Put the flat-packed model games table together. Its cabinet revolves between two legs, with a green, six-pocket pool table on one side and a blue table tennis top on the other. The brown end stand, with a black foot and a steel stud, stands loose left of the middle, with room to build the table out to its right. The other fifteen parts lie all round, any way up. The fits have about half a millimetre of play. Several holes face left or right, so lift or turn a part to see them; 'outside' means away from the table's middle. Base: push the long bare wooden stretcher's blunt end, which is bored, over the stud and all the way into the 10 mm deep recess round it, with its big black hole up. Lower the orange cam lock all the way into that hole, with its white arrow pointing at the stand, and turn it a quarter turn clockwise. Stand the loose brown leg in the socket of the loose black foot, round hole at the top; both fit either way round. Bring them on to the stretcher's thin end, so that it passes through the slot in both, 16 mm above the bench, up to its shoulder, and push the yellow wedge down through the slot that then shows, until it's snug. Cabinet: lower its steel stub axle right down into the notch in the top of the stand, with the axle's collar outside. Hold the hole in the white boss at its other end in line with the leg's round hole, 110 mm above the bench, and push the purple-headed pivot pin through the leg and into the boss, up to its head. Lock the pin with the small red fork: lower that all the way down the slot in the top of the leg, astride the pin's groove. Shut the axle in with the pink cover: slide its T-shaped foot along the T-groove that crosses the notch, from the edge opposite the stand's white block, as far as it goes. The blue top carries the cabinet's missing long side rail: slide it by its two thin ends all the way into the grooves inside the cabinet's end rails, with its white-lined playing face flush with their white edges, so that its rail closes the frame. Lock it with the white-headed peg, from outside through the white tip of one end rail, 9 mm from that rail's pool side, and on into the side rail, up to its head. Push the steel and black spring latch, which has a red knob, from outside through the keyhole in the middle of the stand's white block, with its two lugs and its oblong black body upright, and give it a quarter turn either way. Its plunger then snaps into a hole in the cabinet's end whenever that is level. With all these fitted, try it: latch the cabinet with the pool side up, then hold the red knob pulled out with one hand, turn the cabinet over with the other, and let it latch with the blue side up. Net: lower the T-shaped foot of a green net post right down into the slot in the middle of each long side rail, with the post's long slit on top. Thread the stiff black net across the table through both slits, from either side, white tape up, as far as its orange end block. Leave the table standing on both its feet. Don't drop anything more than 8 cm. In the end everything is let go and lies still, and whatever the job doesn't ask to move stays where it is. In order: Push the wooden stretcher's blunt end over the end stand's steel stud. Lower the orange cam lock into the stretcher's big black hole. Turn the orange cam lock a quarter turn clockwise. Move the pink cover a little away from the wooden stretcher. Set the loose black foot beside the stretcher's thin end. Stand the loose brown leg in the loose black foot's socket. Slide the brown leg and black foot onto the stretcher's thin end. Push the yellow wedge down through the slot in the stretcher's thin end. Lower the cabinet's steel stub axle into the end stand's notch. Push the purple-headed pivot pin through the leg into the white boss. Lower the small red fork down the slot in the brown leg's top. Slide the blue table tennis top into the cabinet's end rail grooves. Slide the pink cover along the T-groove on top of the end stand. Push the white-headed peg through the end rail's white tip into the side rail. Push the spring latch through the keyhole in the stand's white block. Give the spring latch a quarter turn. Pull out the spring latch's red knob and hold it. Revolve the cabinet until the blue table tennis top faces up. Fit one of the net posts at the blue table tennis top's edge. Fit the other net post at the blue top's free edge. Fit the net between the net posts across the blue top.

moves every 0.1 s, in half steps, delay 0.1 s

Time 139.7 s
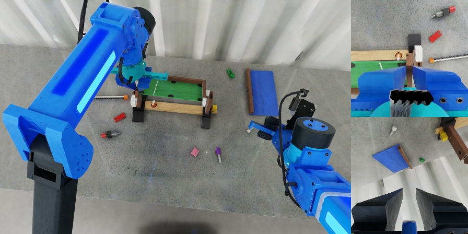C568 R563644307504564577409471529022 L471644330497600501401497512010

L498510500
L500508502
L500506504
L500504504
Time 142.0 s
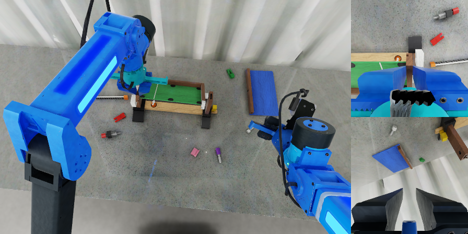C568 R563644307504564577409471529022 L471649329497600500401497511010

L502502498
hold
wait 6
L502502500500500498491
L504500500
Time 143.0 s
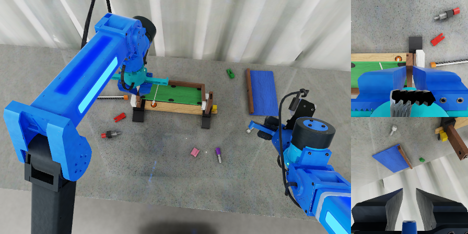C568 R563644307504564577409471529022 L471650329497600500401497511010

L502500502
hold
hold
hold
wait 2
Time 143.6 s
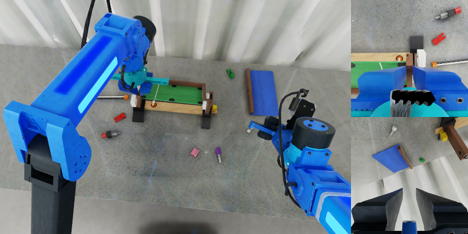C568 R563644307504564577409471529022 L471649329498600501401498511010

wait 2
L500506498
L500508500
L500510498500500498491
L500512500
L500510500
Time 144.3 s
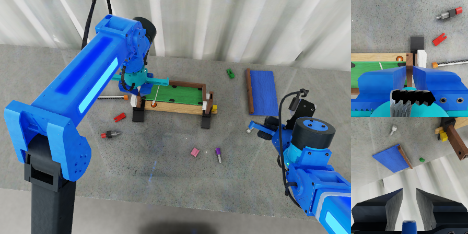C568 R563644307504564577409471529022 L472651329499600500401499511010

L500506502
L500506500
L500506500
hold
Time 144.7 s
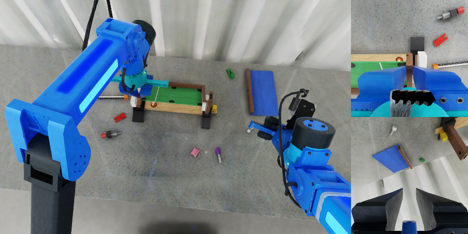C568 R563644307504564577409471529022 L471653329499600500401499510010

hold
hold
hold
hold
hold
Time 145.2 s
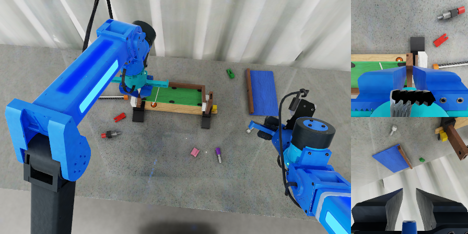C568 R563644307504564577409471529022 L471653329499600500401499510010

L500502500500500498491
L498506500
L500510500500500496491
L500510500
